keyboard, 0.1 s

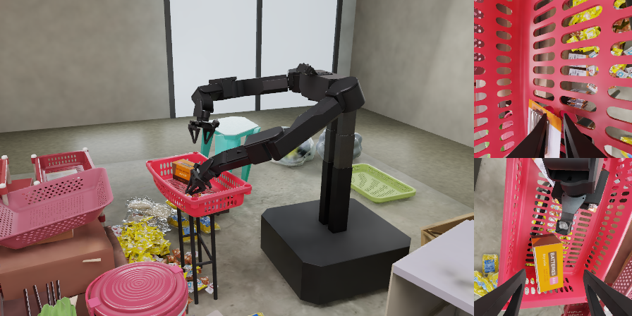R -167 594 1849, -12 96 -25, -71 -26 -66, 64. L -212 784 1707, -69 72 -4, 65 64 41, 18. Camera 797, 0 34 94, 100 0 0

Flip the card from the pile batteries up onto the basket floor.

R> d1 f1 s1 x1 L> d6 r5 w4
